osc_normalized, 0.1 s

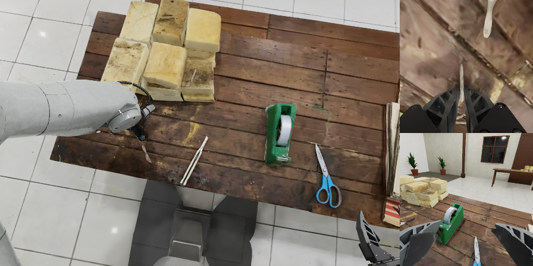R 260 -396 254, 88 39 -26, 41 -91 3, 79. L 408 242 12, 10 8 -99, -69 73 -1, 5. Camera 247 -2 763, 22 4 -98, 19 -98 0

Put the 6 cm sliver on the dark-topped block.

[0.000, 0.000, 0.000, 0.000, 0.000, 0.000, -1.00, -0.001, 0.001, 0.009, 0.000, 0.000, 0.000, 0.96]
